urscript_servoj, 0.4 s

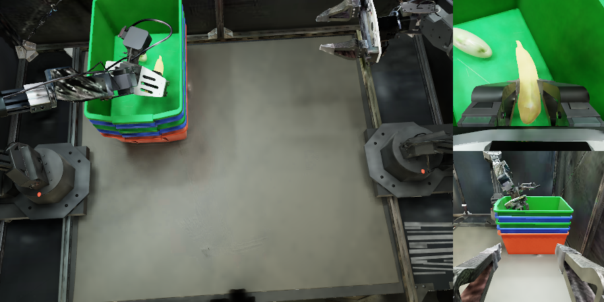R joints -80 -25 46 82 76 72, 213 -219 319, 1 98 -19, 100 -1 -1, 65. L joints 21 -17 39 34 42 -64, 207 172 174, 50 -32 -80, -41 -90 10, 22. Camera -285 9 1061, 31 -1 -95, -6 -100 -1
servoj([-1.3952, -0.4435, 0.7962, 1.4344, 1.3290, 1.2653]) # right
rq_move(0) # right
servoj([0.3710, -0.2973, 0.6884, 0.5937, 0.7247, -1.1194]) # left
rq_move(170) # left

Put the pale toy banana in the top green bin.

servoj([0.3842, -0.2341, 0.7641, 0.6812, 0.6188, -1.2299]) # left
rq_move(123) # left
